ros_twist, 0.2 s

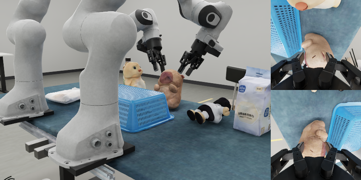R 555 -163 175, -24 43 -87, -96 -1 26, 59. L 543 -20 173, -19 -45 -87, 96 11 -26, 59. Camera -433 -838 342, 69 70 -21, 71 -70 0

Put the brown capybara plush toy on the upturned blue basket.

right_twist: {linear: {x: 0.022, y: 0.002, z: -0.003}, angular: {x: 0.00, y: -0.02, z: 0.06}}
right_gripper: {position: 0.059}
left_twist: {linear: {x: 0.023, y: -0.004, z: -0.002}, angular: {x: -0.02, y: 0.00, z: -0.04}}
left_gripper: {position: 0.059}
